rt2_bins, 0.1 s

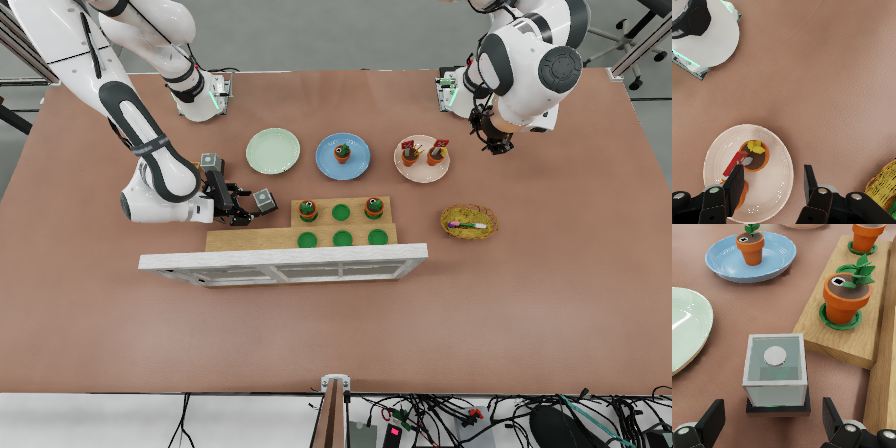R 448 -258 75, -31 65 -70, 90 43 0, 81. L 328 420 242, -29 11 -95, 83 53 -19, 54. Camera 823 26 935, -33 -2 -94, 0 100 -2

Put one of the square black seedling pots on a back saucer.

0 128 129 127 128 128 128 20 128 128 128 128 128 128 99
